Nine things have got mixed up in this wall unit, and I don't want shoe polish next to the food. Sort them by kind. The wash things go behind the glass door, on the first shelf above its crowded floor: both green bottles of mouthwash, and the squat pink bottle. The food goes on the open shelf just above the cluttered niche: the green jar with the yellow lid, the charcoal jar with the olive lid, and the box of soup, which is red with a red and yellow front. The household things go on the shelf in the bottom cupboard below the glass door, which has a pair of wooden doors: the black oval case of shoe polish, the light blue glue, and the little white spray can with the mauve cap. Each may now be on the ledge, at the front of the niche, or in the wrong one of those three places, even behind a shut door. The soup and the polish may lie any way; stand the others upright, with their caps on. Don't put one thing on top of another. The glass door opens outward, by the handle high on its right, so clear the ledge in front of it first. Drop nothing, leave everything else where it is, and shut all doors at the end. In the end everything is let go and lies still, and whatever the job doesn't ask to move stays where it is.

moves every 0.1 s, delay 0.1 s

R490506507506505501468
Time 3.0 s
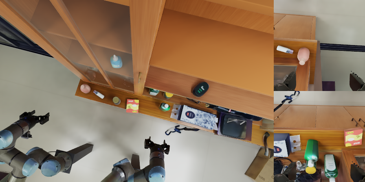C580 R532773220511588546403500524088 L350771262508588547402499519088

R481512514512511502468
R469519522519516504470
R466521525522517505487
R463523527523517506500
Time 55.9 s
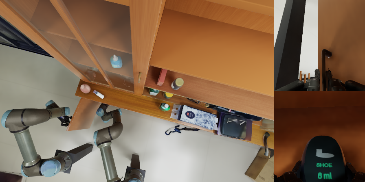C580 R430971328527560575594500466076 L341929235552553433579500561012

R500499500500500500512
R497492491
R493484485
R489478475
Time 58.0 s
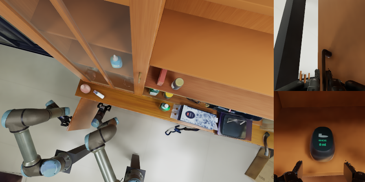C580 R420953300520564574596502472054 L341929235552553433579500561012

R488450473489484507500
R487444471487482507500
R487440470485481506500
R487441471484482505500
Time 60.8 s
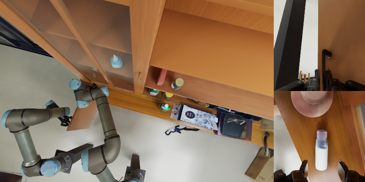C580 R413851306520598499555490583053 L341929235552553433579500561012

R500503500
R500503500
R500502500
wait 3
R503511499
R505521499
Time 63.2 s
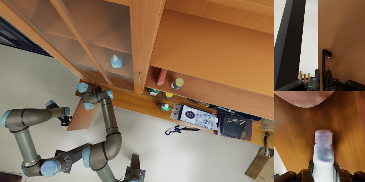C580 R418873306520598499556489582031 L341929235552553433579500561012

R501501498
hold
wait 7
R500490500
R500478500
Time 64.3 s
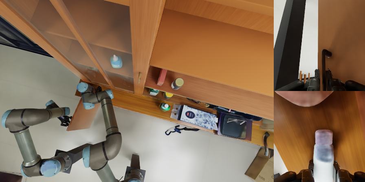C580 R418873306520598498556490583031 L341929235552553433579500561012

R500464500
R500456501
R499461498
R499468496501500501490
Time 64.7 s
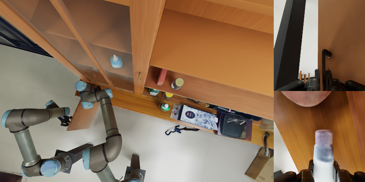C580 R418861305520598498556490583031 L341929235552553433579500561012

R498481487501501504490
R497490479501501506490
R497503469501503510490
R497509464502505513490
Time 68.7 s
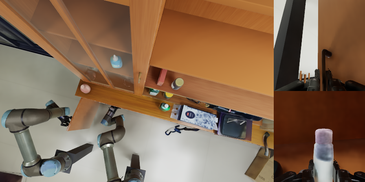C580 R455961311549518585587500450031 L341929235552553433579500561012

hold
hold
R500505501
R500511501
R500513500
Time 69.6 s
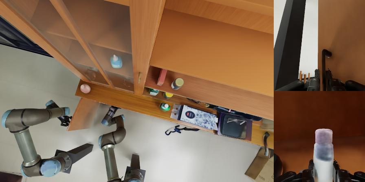C580 R455965311549517585587500450031 L341929235552553433579500561012

hold
hold
R500500500500500500523
R499500499500500500523
R499500499500500500523
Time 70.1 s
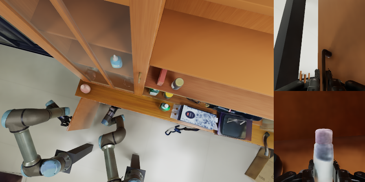C580 R455965311549517585587500450039 L341929235552553433579500561012

R499500499500500500515
R494498491
R489497482
R484493475
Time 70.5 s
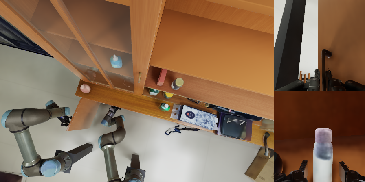C580 R453966308549518585587500450054 L341929235552553433579500561012

R484490476
R485486478
R487484481
R492488490
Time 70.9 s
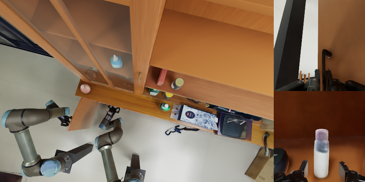C580 R449963300549518585587500450054 L341929235552553433579500561012

R496494496
R499498501
hold
R499498501
R500498501
R500499501
hold
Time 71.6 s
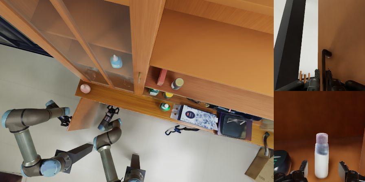C580 R447961298549517585587500450054 L341929235552553433579500561012

hold
hold
hold
R493489498499498501534
R485477495498496501534
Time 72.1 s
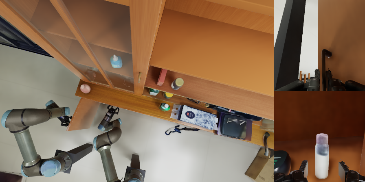C580 R447960298549518585587500450055 L341929235552553433579500561012

R474458492497494502532
R468449490497493503519
R462439488496492504507
R460435487495491504500
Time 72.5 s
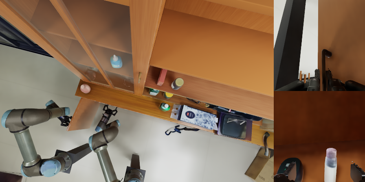C580 R437943294541523588591501458087 L341929235552553433579500561012

R458432487495491504500
R458432488495491503500
R458432488495491503500
R458432488494490503500
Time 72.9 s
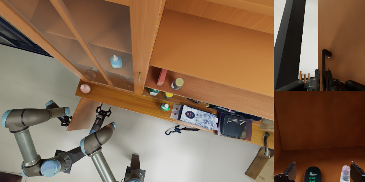C580 R421918289530531590595502468087 L341929235552553433579500561012

R458432490494490503500
R458432492494490502500
R459432496494489501500
R461435499493488501500
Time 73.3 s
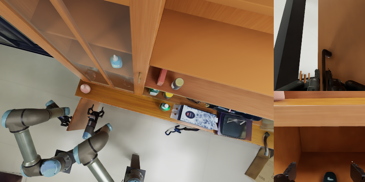C580 R406894286517539591598502481087 L341929235552553433579500561012

R465440507494487501500
R469445511494487500500
R474452518495487499500
R477456520495488498500
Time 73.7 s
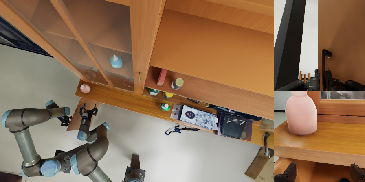C580 R394873289502546589600501497087 L341929235552553433579500561012

R482465520496489499500
R486471518497491499500
R493484511498495499500
R497492505
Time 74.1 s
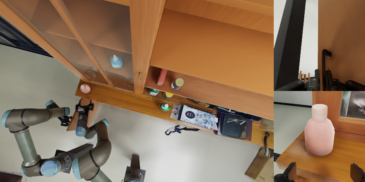C580 R389863296492550586600500509087 L341929235552553433579500561012

hold
hold
hold
R498501510
R497503520
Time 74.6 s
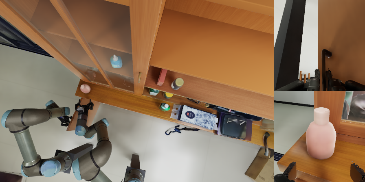C580 R389862296493550586600500509087 L341929235552553433579500561012

R497507529
R498509529
R498509530
R498509530
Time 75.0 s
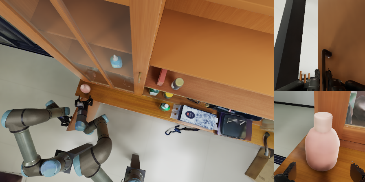C580 R387864307492550586600500509087 L341929235552553433579500561012

R498509530
R498509530
R498509527
R498508525
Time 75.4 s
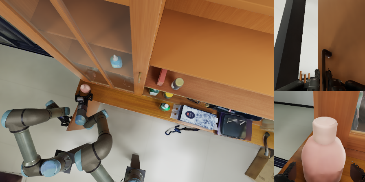C580 R386866317492550586600500509087 L341929235552553433579500561012

R499507518
R500506514
R500505507500500500460
R500504503500500500460
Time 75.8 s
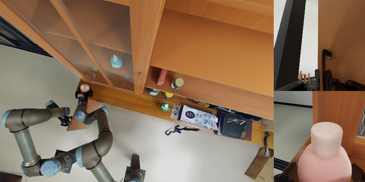C580 R386867324492550586600500509086 L341929235552553433579500561012

R500503500500500500460
R500503500500500500460
R500503500500500500460
R500503500500500500460
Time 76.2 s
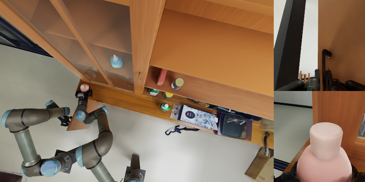C580 R386867324492550587600500509074 L341929235552553433579500561012

R500503500
R500503500
R500503500
R501503500
R501503499
R501503499
R501503499
R500503500
R500503500
R500503499
R501503499
R501503499
R501496499 L496500505500500500510
R501489499 L492500510500500500510
R501483497 L486501517500500500510
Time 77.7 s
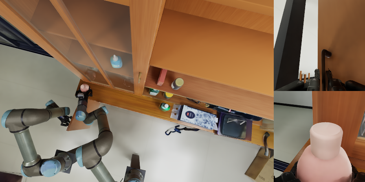C580 R386867324493550586600500509074 L340929236552554433579500561022

R500477495 L484501520
R501477489 L484499521
R501478484 L486496519499499500500
R507477481 L491487516499498500500
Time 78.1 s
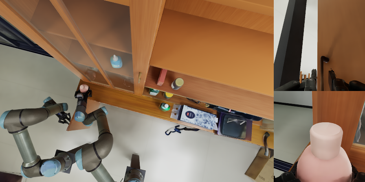C580 R386860320493550586600500509074 L335928244552553433579500561022

R511475480 L496479515500497499500
R525469477500499500490 L503463515501495499500
R535465475 L506452518501493498500
R549459472501498501490 L513438517501491498500
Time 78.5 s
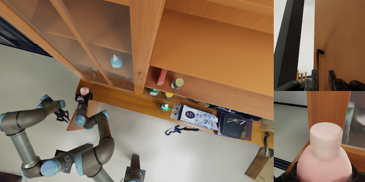C580 R394851312492551586600499510074 L335917249556553436575499566022

R554458471501498501490 L517431516501490497500
R560457471501497501490 L524426515501489498500
R559457472 L527428514501490498500
R560458472501497500490 L533430511501490499500
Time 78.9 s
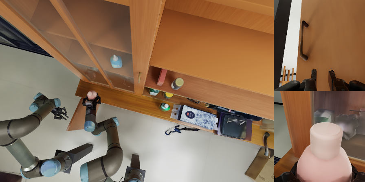C580 R412839303489551585599500512074 L341894255565552444567496574022

R560458472 L536431510501490498500
R560459473501497500490 L540433508500489499500
R560460473 L542435508501489499500
R560460473501497500490 L546437507501489500500
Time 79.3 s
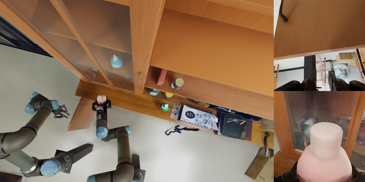C580 R435825293487551585599500515074 L354869258572551453557495582022

R561460472 L548438507501489499500
R561460472501497500490 L549439507500488499500
R561460472 L549440506500488500500
R561460473500497500490 L551441507500488500500
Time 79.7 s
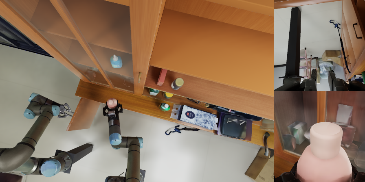C580 R457811283484550585598500519074 L372847261579551465544493589022

R560460473 L551442507500489500500
R560460472501497500490 L552442507500488500500
R560461472 L551442507500488501500
R561461472501497500490 L552442507499488501500
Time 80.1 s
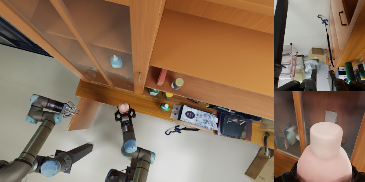C580 R482795272481550584598500522074 L393822265583552479528493596022

R560461472 L551443508499488500500
R556462475501497499490 L552443509499488500500
R551465477 L552443510499488500500
R541472482 L552442511499488501500
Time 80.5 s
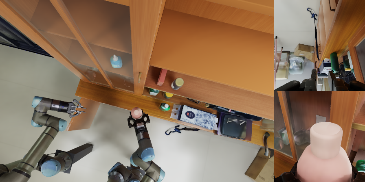C580 R503783263478550583597500525074 L412802268585552491513495599022

R533476485501499500490 L552442511499488501500
R517487492 L552442511499488501500
R508493496 L552443511499488500500
L551443512499487500500
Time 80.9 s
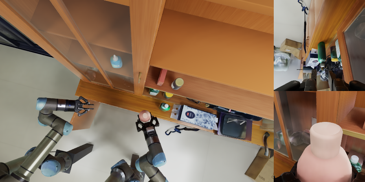C580 R512777259477550584597501526074 L429783272585553502500496600022

L551442513499487500500
L551442513499487500500
L551443513499488500500
L552444514499488500500
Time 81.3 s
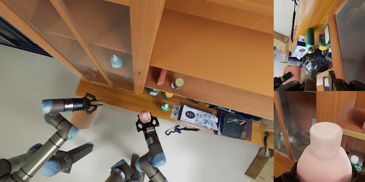C580 R512777259477550584597500526074 L447762277584553515484497599022

L552444515499488500500
L552445515499488500500
L551446515499488500500
L551445515499488500500
